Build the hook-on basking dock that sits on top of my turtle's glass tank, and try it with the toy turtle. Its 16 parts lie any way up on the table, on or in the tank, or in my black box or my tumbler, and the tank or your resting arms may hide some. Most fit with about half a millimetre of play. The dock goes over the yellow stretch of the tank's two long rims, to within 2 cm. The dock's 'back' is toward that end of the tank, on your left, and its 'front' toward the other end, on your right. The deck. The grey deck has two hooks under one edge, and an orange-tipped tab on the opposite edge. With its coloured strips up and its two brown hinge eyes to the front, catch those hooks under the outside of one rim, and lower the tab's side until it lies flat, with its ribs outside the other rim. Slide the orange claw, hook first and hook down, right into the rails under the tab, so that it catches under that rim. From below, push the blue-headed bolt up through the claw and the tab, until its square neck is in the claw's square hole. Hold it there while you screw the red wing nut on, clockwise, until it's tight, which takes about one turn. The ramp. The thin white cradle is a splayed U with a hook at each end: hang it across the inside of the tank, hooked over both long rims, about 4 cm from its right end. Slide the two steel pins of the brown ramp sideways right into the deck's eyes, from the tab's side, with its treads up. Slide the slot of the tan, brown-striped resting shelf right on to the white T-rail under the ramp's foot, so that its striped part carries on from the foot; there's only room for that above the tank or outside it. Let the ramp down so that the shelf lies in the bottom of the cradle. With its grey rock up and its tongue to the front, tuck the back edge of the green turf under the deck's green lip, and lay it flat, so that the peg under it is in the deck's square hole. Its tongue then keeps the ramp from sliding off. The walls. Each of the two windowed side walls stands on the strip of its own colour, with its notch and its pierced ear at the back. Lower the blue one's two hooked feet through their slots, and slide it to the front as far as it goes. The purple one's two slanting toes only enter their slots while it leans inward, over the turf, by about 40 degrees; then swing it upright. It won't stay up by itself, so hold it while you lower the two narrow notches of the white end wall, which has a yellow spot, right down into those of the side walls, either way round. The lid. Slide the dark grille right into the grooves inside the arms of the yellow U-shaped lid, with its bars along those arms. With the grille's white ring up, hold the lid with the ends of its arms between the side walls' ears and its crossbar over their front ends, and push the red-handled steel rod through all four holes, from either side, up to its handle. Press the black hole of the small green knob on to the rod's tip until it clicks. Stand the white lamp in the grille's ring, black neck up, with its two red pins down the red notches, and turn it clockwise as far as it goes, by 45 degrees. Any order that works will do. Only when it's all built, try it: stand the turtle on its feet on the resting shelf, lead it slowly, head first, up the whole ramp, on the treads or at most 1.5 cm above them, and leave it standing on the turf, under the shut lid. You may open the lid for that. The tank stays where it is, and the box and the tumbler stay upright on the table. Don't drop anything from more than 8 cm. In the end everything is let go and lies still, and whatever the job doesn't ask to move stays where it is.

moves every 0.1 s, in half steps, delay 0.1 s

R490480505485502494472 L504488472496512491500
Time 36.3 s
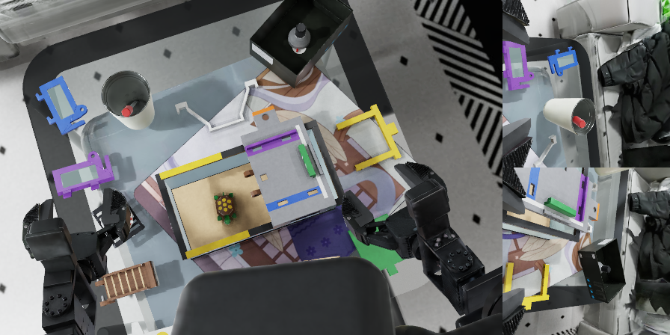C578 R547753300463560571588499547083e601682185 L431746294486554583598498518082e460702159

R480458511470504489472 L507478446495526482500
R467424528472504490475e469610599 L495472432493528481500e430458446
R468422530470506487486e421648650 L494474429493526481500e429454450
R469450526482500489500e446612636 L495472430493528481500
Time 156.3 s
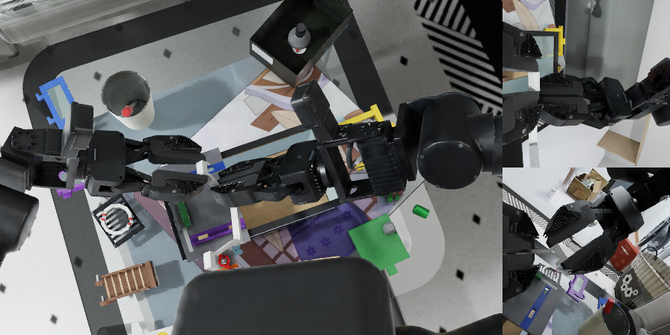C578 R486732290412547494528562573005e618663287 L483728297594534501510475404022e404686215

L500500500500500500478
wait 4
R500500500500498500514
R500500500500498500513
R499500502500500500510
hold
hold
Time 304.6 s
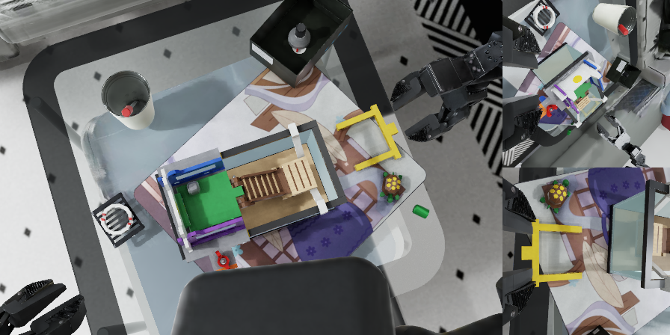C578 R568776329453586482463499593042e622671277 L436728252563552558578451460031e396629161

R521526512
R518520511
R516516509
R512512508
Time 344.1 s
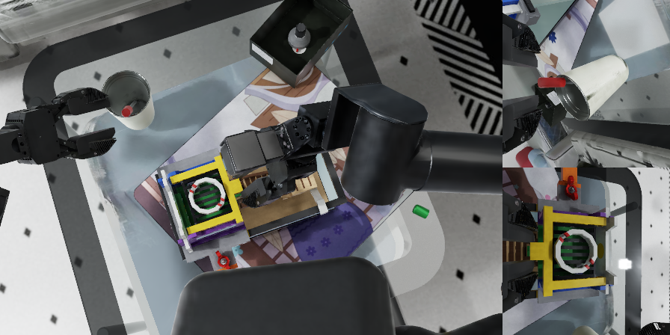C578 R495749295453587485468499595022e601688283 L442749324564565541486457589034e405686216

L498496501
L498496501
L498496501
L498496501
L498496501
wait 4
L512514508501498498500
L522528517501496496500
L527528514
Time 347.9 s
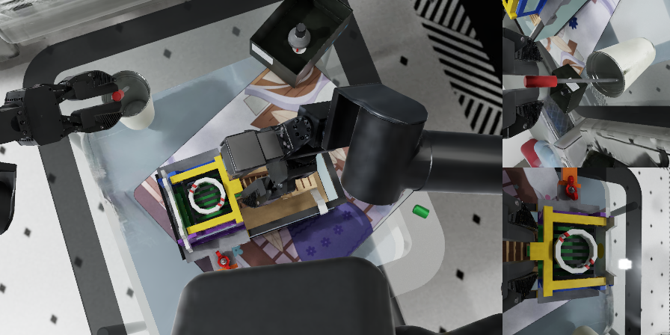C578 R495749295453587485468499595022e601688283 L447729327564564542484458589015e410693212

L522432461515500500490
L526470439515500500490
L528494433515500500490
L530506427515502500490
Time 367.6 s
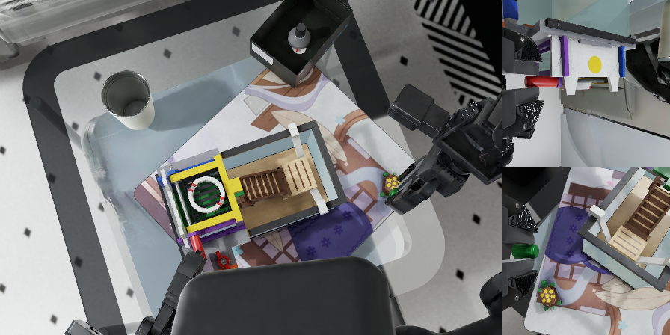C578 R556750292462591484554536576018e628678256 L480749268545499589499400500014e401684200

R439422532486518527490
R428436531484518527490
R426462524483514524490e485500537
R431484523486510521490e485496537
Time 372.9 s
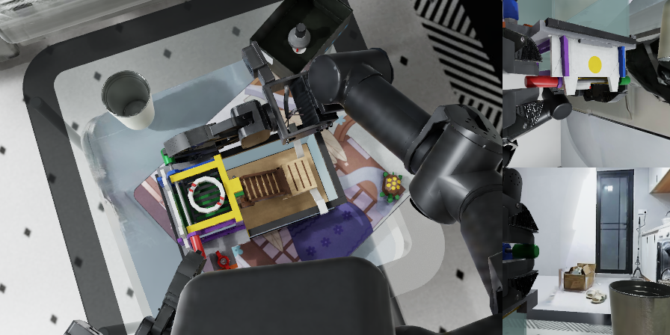C578 R464749307406502466501600501018e563694287 L480749268545499589499400500014e401684200

R502500492
R503500488
R504500485
R505500483
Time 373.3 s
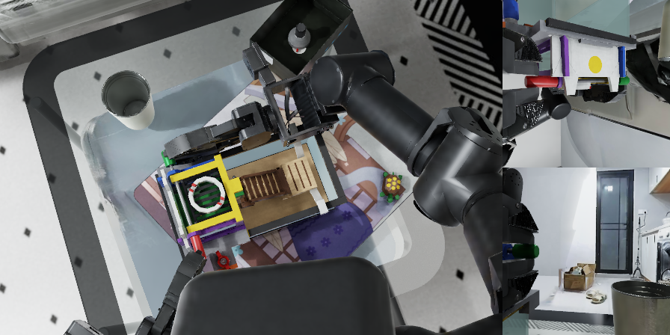C578 R465749306406502466501600501018e565695286 L480749268545499589499400500014e401684200

R505500483
R505500483
R503500488
R502500492
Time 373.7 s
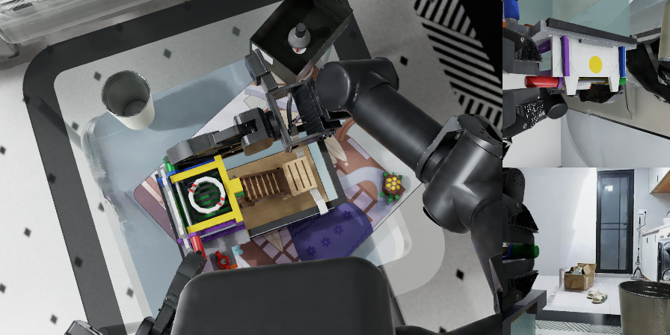C578 R466749304406502467501600501018e568697284 L480749267545499589499400500014e401684200

R502500494
R502500494
R502500494
R502500494
R502500494
R500500494
R500500494
R500500494
R500500494
R500500494
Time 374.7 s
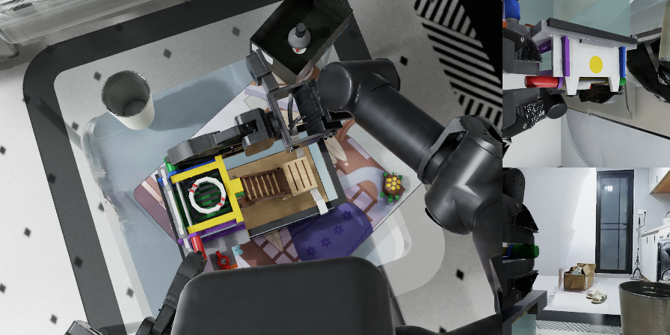C578 R466749304406502467501600501018e569697284 L480749267546499589498400500014e401684200

R500500494
R500500494498500499514 L498500499502498501515
R500502494498500499506 L498500499502498501515
L499500502499500502513
R499498504 L502498499500502500506
R499498504 L503496497
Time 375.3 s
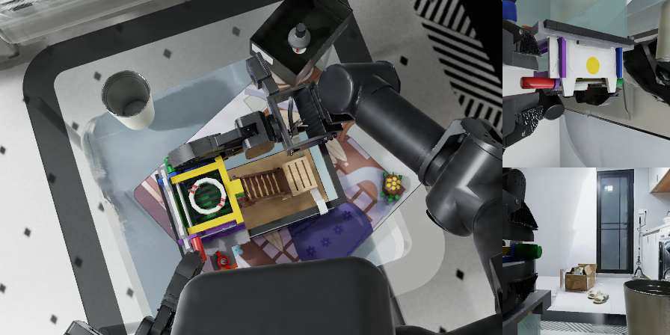C578 R466749303406502466502600500024e569697283 L479749268545499590500400499028e401684200

R499498504 L504500495
R499500504 L504500495
R499500504 L504500495
R499500504 L504500495
R499500504 L504500495
R499500504 L504500495
R499500504 L506500495
L503500497
hold
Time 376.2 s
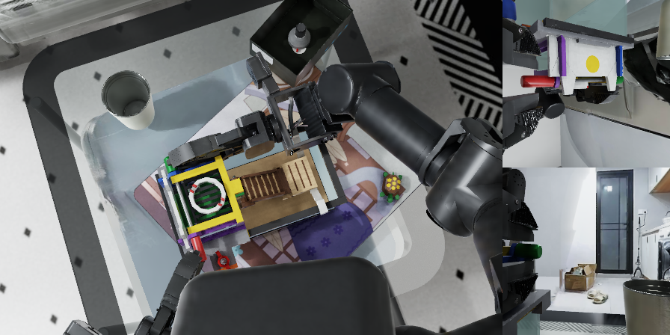C578 R466749303406502467502600500024e569697283 L479749268545499589499400499028e401684200

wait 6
R508498507 L498500487
R519498512 L495500476
R544500519 L482502455
R562502522 L473502444
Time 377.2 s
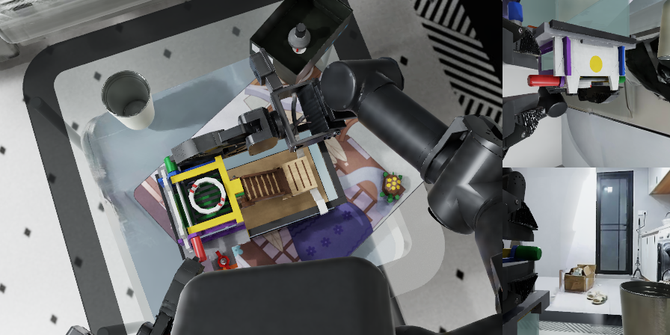C578 R470748305406501467501600500024e572696284 L478748263545498589499400498028e400682198

R560504538514506489517 L464494458497504516500
R548502549525510480517 L459486482498510529500
R526492531515506490513 L471484500503506520500
R525492528515506490505 L471484500503508520500
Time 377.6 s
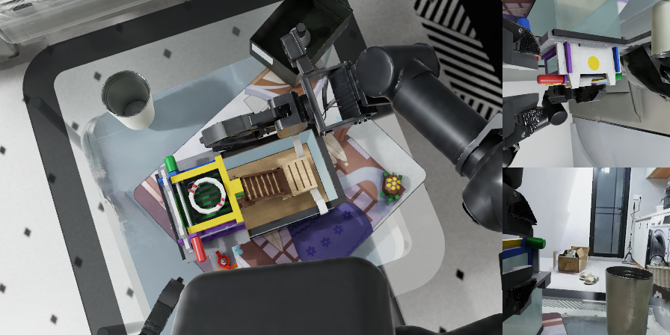C578 R480749314405514472511599511039e583695284 L471747258549505587512401499028e395675194

R536500540522510481500 L466478494502512530500
R532494534516508488500 L469484499502506521500
R525492530515506490500 L471482500503506520500
R536500542522510481500 L466480496502512528500
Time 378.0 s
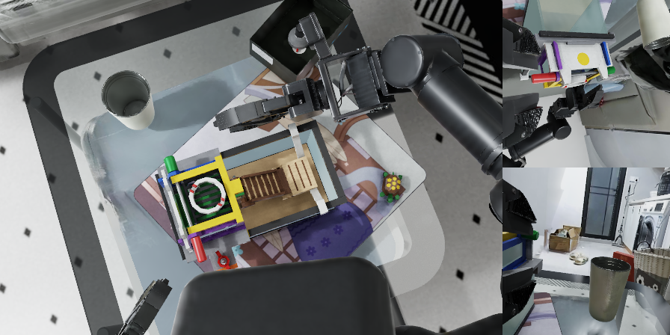C578 R486750320406527480523595522040e591693282 L466744257554513583528404497028e391666190

R530496534517508486500 L470486497501508519500
R527494529514506487500 L471484500503508520500
R536500540521506479500 L466478496502514528500
R529496536517506486500 L468484501503506520500
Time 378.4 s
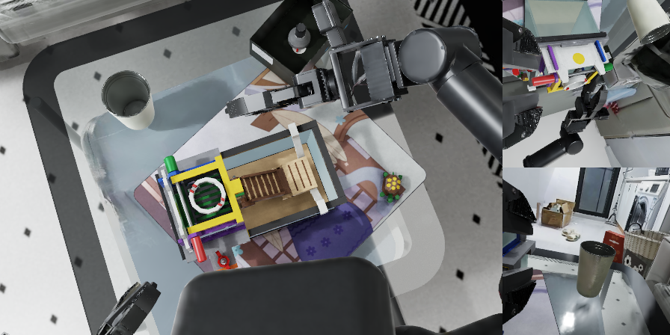C578 R494751330410543491538586534040e597691281 L460741255558523578545411493028e389655182

R524492532516504488500e514498494 L469480506505508520500
R538502540519506476500 L468478497504516528500
R528494533515504486500 L465482504505508520500
R526492531515502486500 L467480507505508518500
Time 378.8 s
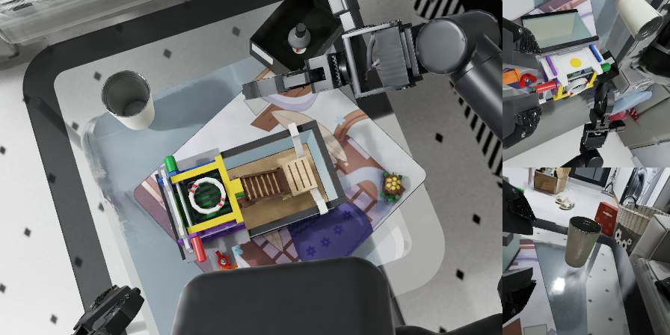C578 R500750337415553500548577542040e601689281 L454738254560530574557419487029e391646172

R540502543521504477500 L465476500505516526500
R528494533515504484500 L467480505505510518500
R524496532515504484500 L469478508505512518500
R536506542519504476500 L465478498505518526500
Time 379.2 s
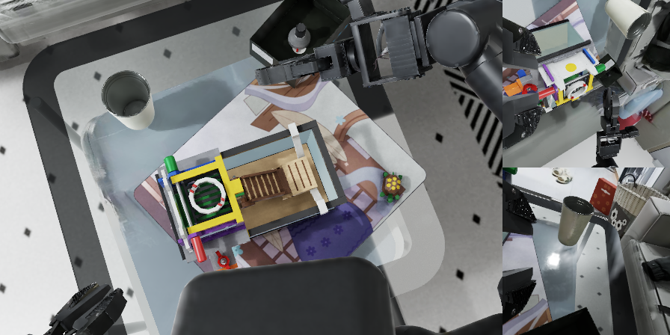C578 R506751344424564509560564548040e603687281 L449735253563538568566427480029e394639164

R544510555523504471500 L451472504508520531500
R541514554524502469500 L454472501508522529500
R538522547522502469500 L453470503508522531500
R539528545520502468500 L454472501508522531500
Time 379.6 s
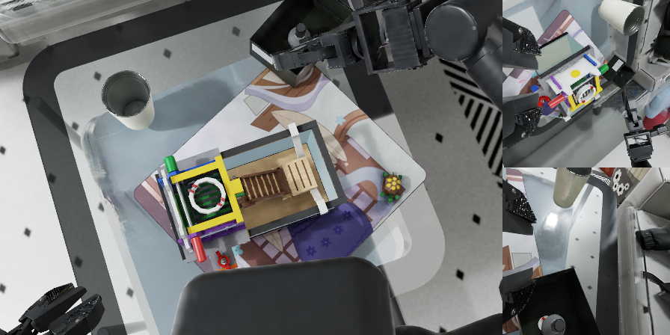C578 R516755356441577523573540555040e603685284 L439731252563549560576444466029e397634158

R538536542518500468500 L472480504505512518500
R536538542518500468500 L490490505503502505500e507502490
R522524523509500482500 L501496502e504506493
R517522520509500484500
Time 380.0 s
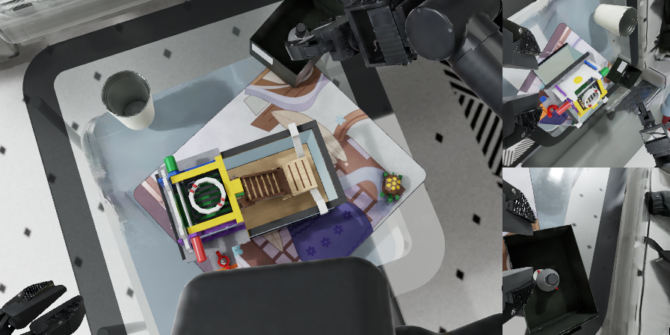C578 R523762363457584533579518558040e599685286 L436728252562553558578451461029e399632156

R526530531512502479500e478510504
R521528527510502480500
R510526517503502488500
R502524515502500494500
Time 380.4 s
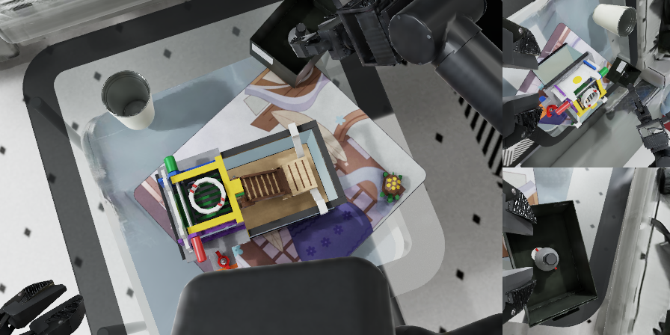C578 R527767369468586539582504558040e596686287 L436728252562553558578451461029e399632156

R499524512
R500520508501500498500
R500514508
R498512506501500498500
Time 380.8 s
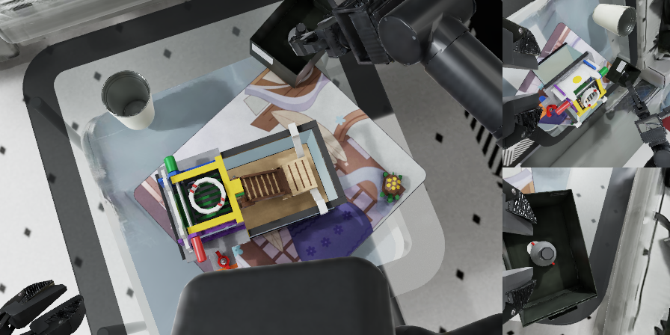C578 R526771371469587539581502558040e593687288 L436728252562553558578451461029e399632156

R500512508503500497500
R500514506
R499512504
R501506502
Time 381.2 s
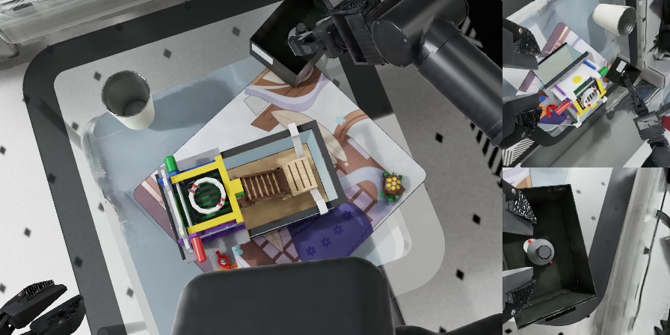C578 R526774373471586541581500558040e591687289 L436728252562553558578451461029e399632156

hold
hold
hold
R493518510501502498500
R488536519
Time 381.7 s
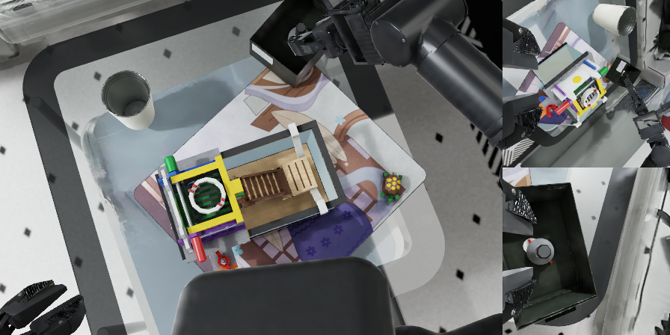C578 R526775374471586541582499558040e589688289 L436728252562553558578451461029e399632156

R486534513
R497526512
R497520512
R493520508
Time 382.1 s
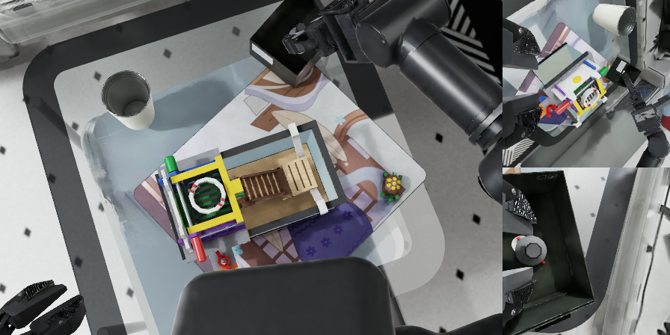C578 R523781377471587541582500558040e584688291 L436728252562553558578451461029e399632156

R497512503
hold
R502500501500500500461
R502500501500500500461
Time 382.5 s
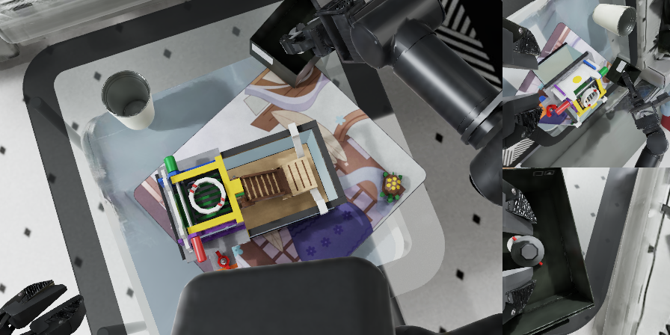C578 R523782377471587541582500558031e582688291 L436728252562553558578451461029e399632156

R502500501500500500470
R502500501500500500481
R502500501500500500481
R502500501500502500481
R502482501
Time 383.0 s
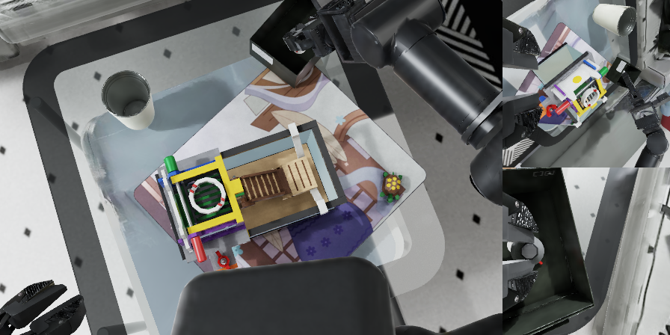C578 R523782377471587541582500558020e582688291 L436728252562553558578451461029e399632156

R500466500
R496454501
R494454500
R494470500
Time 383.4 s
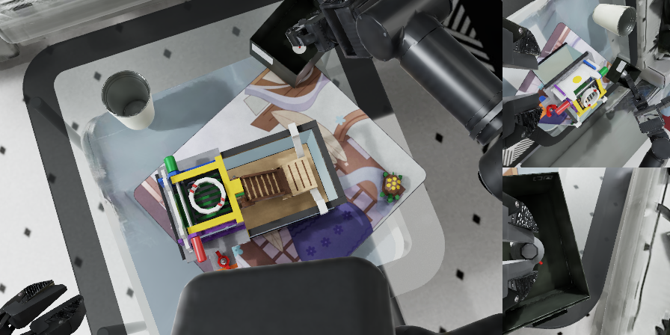C578 R524775377472587541582500557020e584687291 L436728252562553558578451461029e399632156

R494488500
R496498499
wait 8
R496458499
R495420496
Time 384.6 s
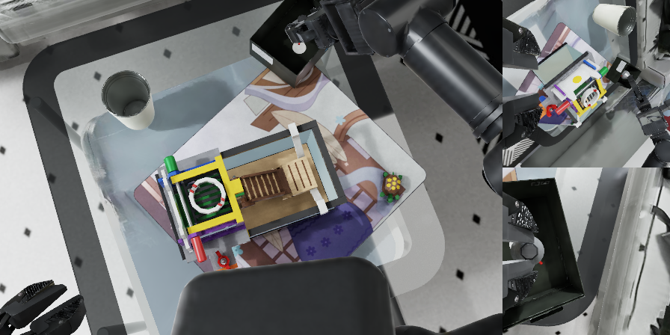C578 R523772376472587540582500557020e587686292 L436728252562553558578451461029e399632156

R480408482502488499490
R469420458501478498490
R465448442499474498490
R469464443501474498490
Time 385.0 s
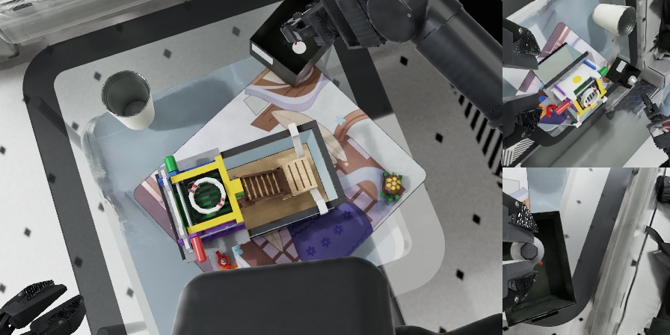C578 R519756369468588536575499566020e591683292 L436728252562553558578451461029e399632156

R470474439499474498490
R480486461499484498490
R482486461499482498490
R475480449499476496490
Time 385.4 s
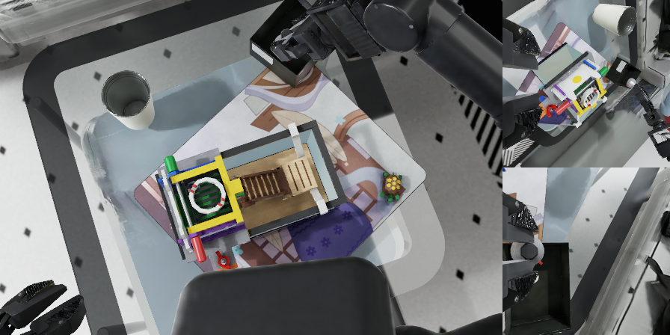C578 R514753358465589530564500577020e593681293 L436728252562553558578451461029e399632156

R469474441499474496490
R480482463501484498490
R483484464501484498490
R478482448499478498490e508474515
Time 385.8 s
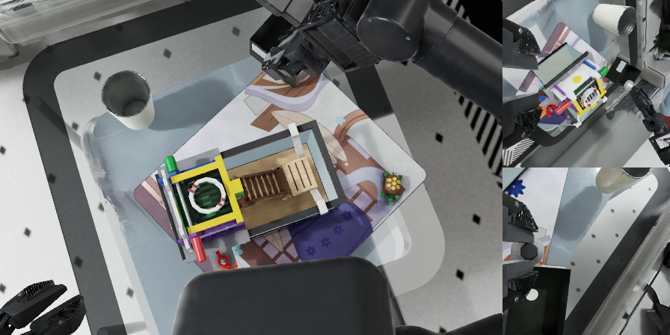C578 R510749349463590524553499585020e594679294 L436728252562553558578451461029e399632156

R468474439499474498490e505470520
R484484468501484496490
R481484465501484498490
R475480449501478498490
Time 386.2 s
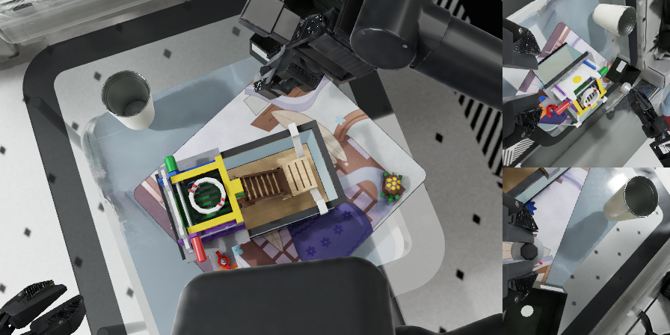C578 R505745339461590518540499592020e595675296 L436728252562553558578451461029e399632156

R468474439500472500490e499472516
R482484461500482500490e502472515
R485484466502484501490
R477480452502478501490
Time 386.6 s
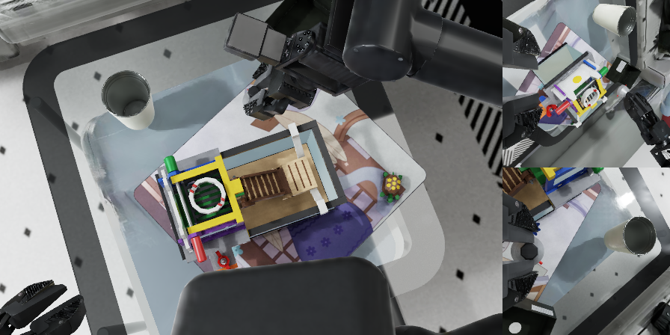C578 R500741329459590511526500597020e595671299 L436728252562553558578451461029e399632156

R469476437499472502490
R480484463502484501490e496476513
R482484463502484501490e498474514
R478480454501478502490
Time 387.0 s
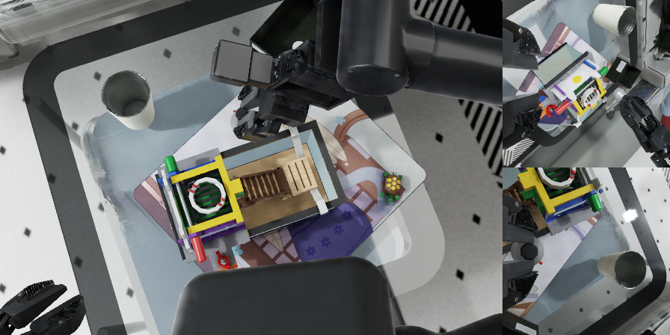C578 R495738319457590505511500599020e594668301 L436728252562553558578451461029e399632156

R470476439501474504490
R480484463501484502490
R480484463501482502490
R477480452501478502490e487476515
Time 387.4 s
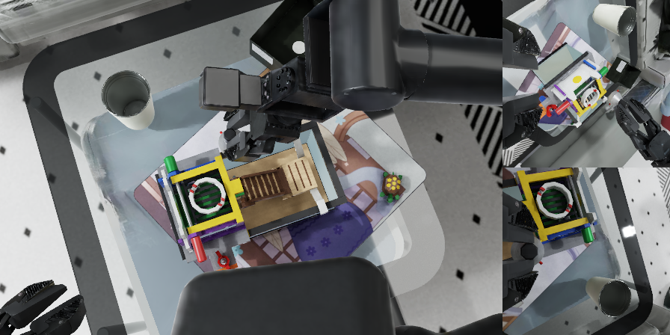C578 R491734309455589499497500600020e592665303 L436728252562553558578451461029e399632156

R469474435501474502490e480472517
R482484463502484501490
R481488465501484502490
R481486459501482502490
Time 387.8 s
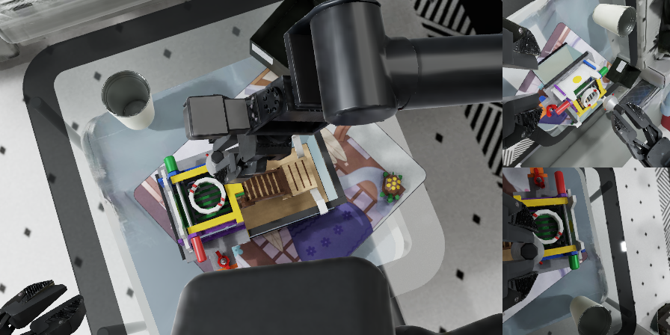C578 R486730300454589493483499599020e589662305 L436728252562553558578451461029e399632156

R476484453499480504490
R482488468501484502490
R486490475502488501490
R492494485500494500490e491482508
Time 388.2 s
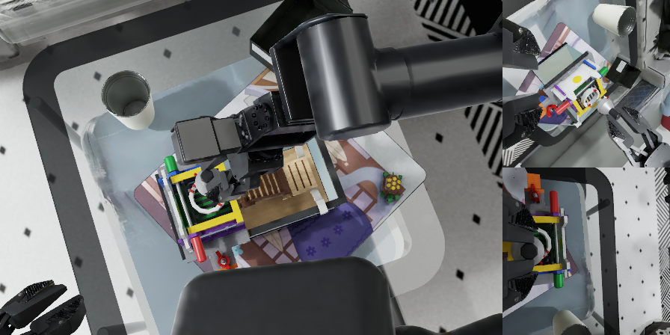C578 R482727291454588487471499596020e586661306 L436728252562553558578451461029e399632156

R497506495e499486504
R499516502502498501490
R498518499
R499516498
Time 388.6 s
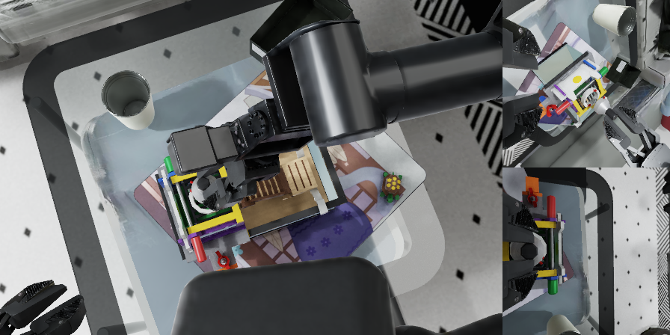C578 R482729290454588486469499595020e585660307 L436728252562553558578451461029e399632156

R497516497
R497516497500498500490
R499514498
R500510500
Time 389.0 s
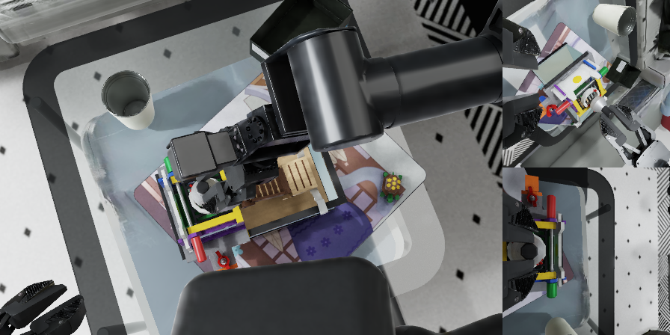C578 R481732289454588486468499595020e585661307 L436728252562553558578451461029e399632156

R499504502
hold
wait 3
R499510502
R498518501501500498490
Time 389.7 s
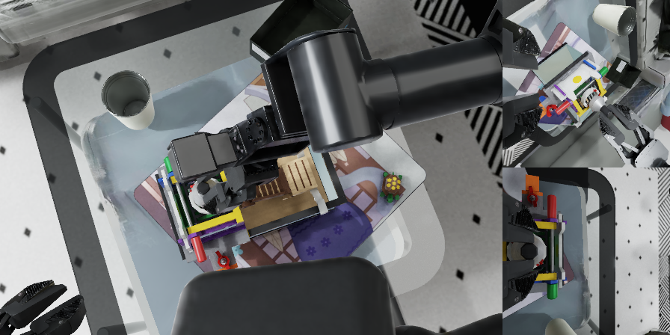C578 R481733290454587486468498595020e585661306 L436728252562553558578451461029e399632156

R501520498
R500516500
R502514501
R502512501
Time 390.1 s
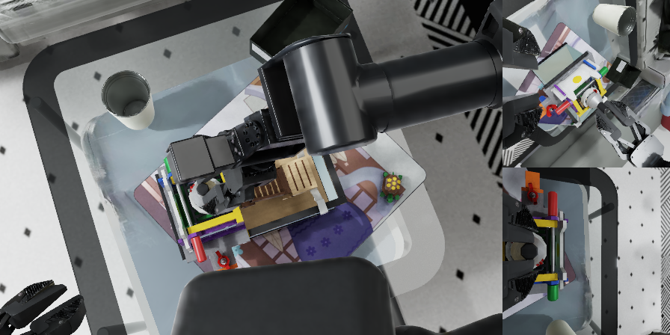C578 R481736290454588486468499595020e584662306 L436728252562553558578451461029e399632156

R502512501
R502512501
R502512501
R501514502
